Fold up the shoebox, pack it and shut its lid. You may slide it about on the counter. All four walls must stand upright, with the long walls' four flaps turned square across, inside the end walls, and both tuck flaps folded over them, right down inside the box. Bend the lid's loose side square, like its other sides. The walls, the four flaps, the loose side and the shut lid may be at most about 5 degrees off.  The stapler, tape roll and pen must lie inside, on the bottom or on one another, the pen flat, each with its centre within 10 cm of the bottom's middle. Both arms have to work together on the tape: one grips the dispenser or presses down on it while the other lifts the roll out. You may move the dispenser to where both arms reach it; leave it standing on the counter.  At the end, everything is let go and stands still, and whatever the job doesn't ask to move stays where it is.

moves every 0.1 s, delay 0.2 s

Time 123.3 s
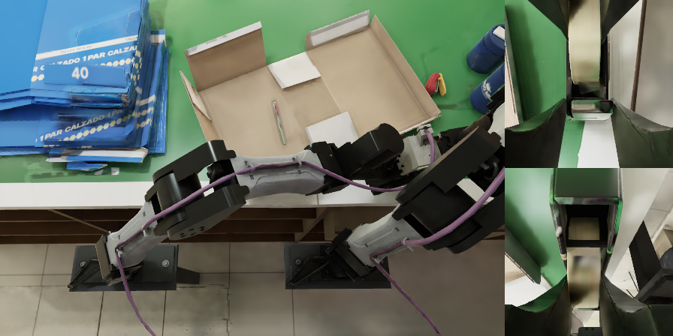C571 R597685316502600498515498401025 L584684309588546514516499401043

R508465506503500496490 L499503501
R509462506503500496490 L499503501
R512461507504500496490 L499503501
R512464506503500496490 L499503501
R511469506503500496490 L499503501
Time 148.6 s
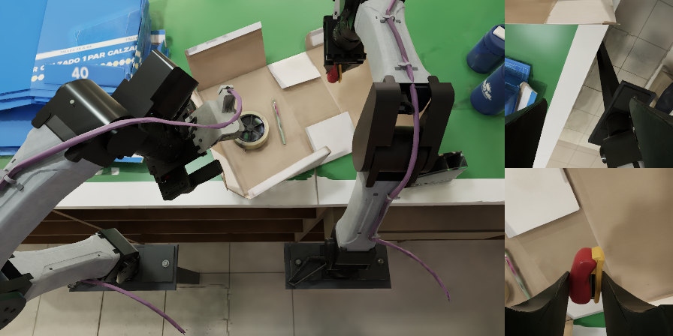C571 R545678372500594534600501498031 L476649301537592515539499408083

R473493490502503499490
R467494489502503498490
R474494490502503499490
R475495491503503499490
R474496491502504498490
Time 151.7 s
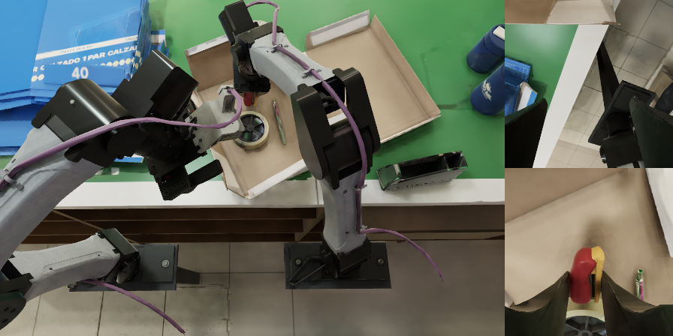C571 R499696367498593538600503499030 L476649301537592515539499408083

R505503498
R504501499
R503501498
R502501498
hold
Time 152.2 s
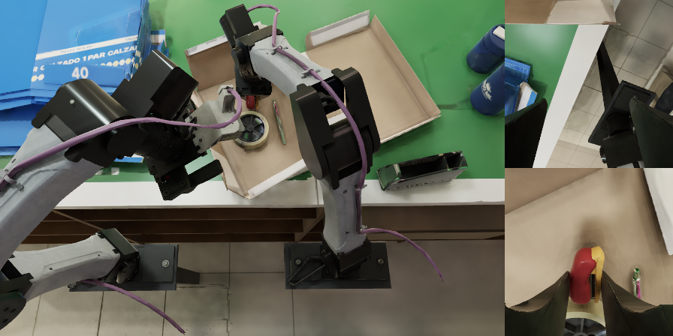C571 R501698366501593537600500498030 L476649301537592515539499408083

hold
hold
hold
R500500500500500500529
R500500500500500500529
R500500500500500500522
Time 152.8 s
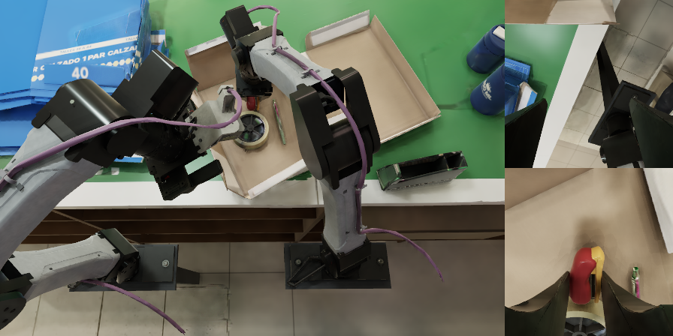C571 R501698366501593536600500498033 L476649301537592515539499408083

hold
R500485500
R500470500
R497465506503500501500
R499454516508502505500
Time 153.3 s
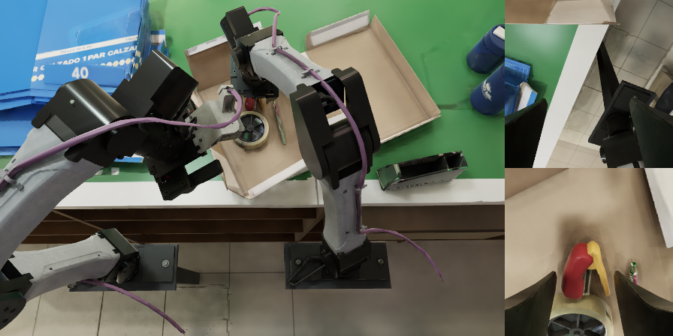C571 R502698363503595532600497498058 L476649301537592515539499408083

R506450514507503505500
R518449515508509509500
R526448520510515514500
R518456516509512513500
R519463513507513513500
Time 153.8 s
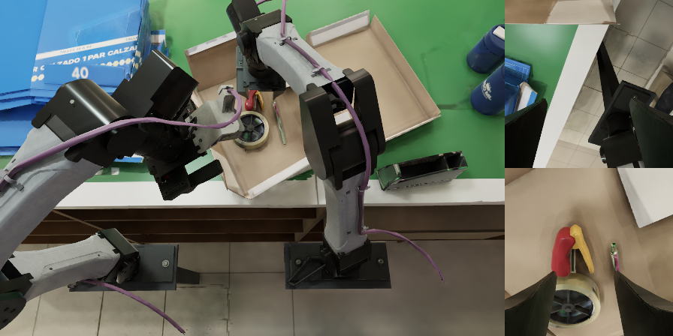C571 R507690364504595530600498492058 L476649301537592515539499408083

R521469510506513514500
R516471509506511513500
R524469509506513513500
R527470508506514514500
R518474505505510513500
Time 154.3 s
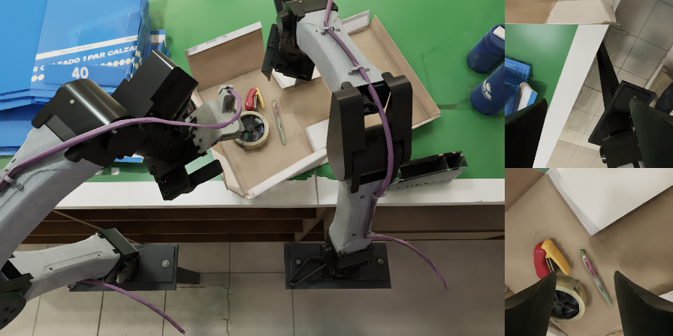C571 R520682369500594533596510472058 L476649301537592515539499408083

R516476504505510512500 L506505513497504500500
R511477504505510512500 L512511525494508500500
R511478504505511513500 L518514535492512500500
R507479504505508510500 L516505525496512497500
R503480504505509510500 L517502526497513495500
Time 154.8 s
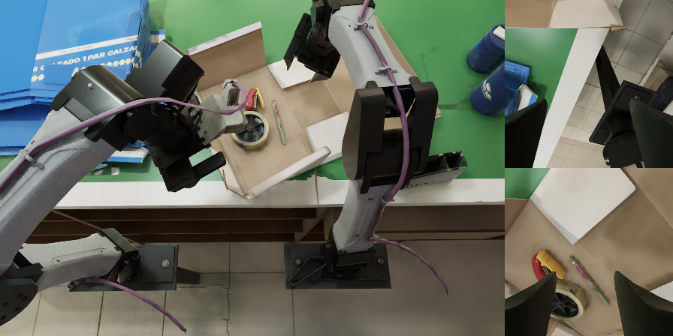C571 R530679372495594535588521457058 L477653306535593508539493408083

R499482505506510511500 L519501529496514495500
R499482505506512512500 L522507536494516496500
R499482503505509510500 L515506523495513497500
R498483504505511510500 L514508522495514497500
R496484505506513512500 L516509525494514496500
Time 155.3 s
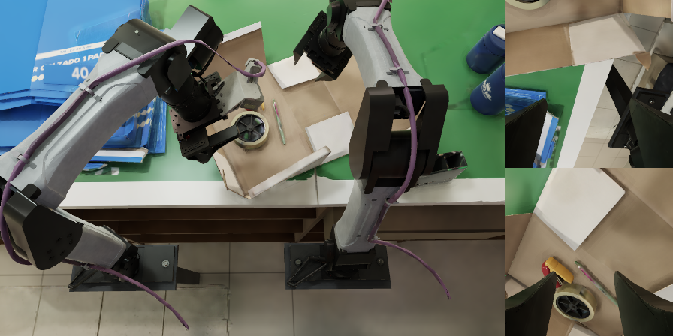C571 R533679374491593536578529445058 L483658318536593494526483405083

R496485504506512511500 L515511525494513496500
R497485504505515513500 L510518518496509497500
R496485505506517514500 L507519511500506496500
R496485506505520516500 L504517506501504496500
R496485506505521517500 L498520499499503498500
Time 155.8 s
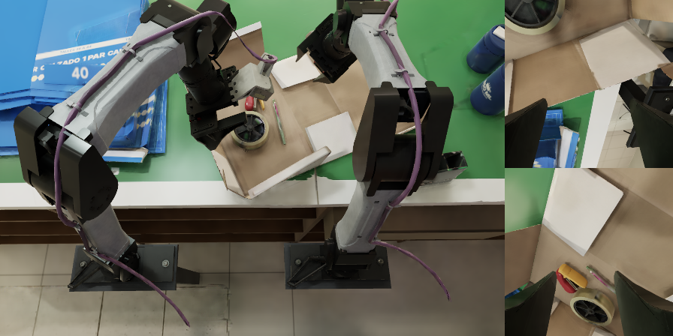C571 R534680375488591539564537433058 L486664326535592482514475404083

R496490507505520517500 L493518494498502499500
R495495507505519516500 L492513494
R494504508504513512500 L494505495
R493508508503507508500 L498498497
R494507507502503505500 L501495498502502497500
